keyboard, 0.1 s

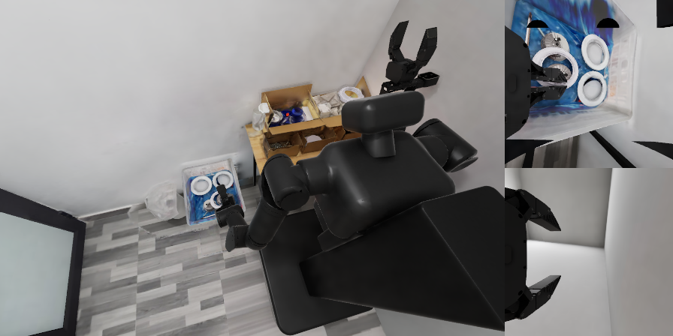R 474 277 657, -17 -95 25, -11 27 96, 108. L -175 1205 497, -21 81 55, 93 0 36, 9. Camera 885, 0 86 51, 100 0 0

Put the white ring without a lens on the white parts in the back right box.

L> a1 r2 x9
